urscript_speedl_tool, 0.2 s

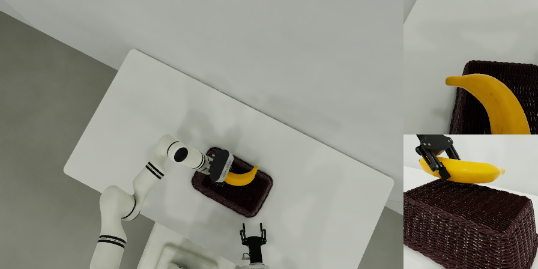R 197 1214 -214, -1 51 86, 100 -5 3, 58. L 96 1146 -20, 55 80 -25, -42 1 -91, 41. Camera 1292, 0 99 12, 100 0 0

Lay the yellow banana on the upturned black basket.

speedl(in_tool([0.000, 0.000, 0.000, 0.00, 0.00, 0.00]), a=5) # right
rq_move(0) # right
speedl(in_tool([0.023, 0.033, 0.059, -0.11, 0.00, 0.10]), a=5) # left
rq_move(255) # left
